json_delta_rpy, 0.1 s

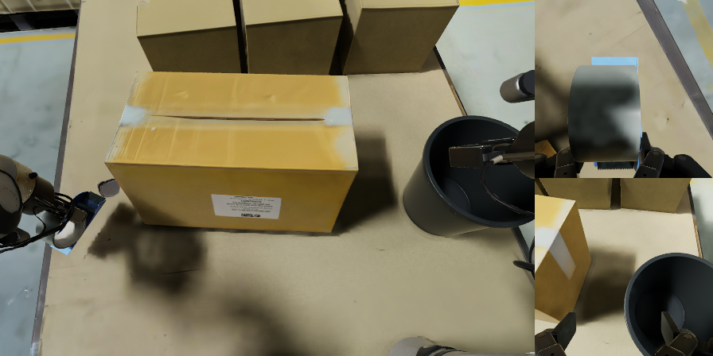R 347 -374 402, 49 -2 -87, 2 -100 4, 89. L 437 410 129, 5 -6 -100, 53 85 -3, 58. Camera 138 -9 864, 40 -5 -91, -13 -99 0

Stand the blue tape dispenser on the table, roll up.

{"left": {"position": {"x": -0.2, "y": -0.2, "z": -5.8}, "rotation": {"roll": 0.0, "pitch": 0.1, "yaw": -0.1}, "grip": 0.19}}
